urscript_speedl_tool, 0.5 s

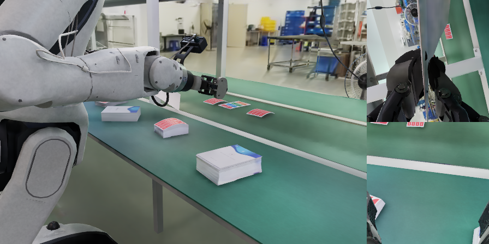R 76 174 880, 62 27 73, 76 1 -65, 120. L -299 160 1223, 96 27 1, -27 96 10, 2. Camera 370, 0 31 95, 100 0 0

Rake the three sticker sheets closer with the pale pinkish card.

speedl(in_tool([0.000, 0.000, 0.000, 0.00, 0.00, 0.00]), a=5) # right
rq_move(0) # right
speedl(in_tool([-0.035, -0.062, 0.119, -0.11, -0.02, 0.14]), a=5) # left
rq_move(255) # left
